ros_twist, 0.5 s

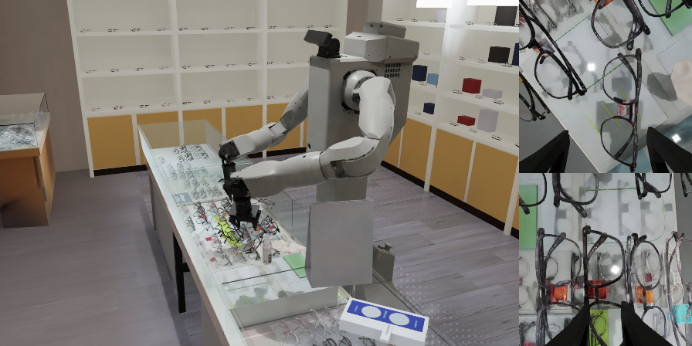R 473 -94 74, -2 49 -87, 100 -1 -3, 25. L 513 210 88, -21 -27 -94, -82 58 2, 61. Camera 990 1709 877, -31 -89 -34, -94 33 0

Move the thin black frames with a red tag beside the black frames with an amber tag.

right_twist: {linear: {x: -0.041, y: 0.007, z: -0.014}, angular: {x: -0.11, y: 0.01, z: 0.01}}
right_gripper: {position: 0.026}
left_twist: {linear: {x: -0.017, y: 0.024, z: -0.021}, angular: {x: 0.03, y: -0.01, z: -0.10}}
left_gripper: {position: 0.061}
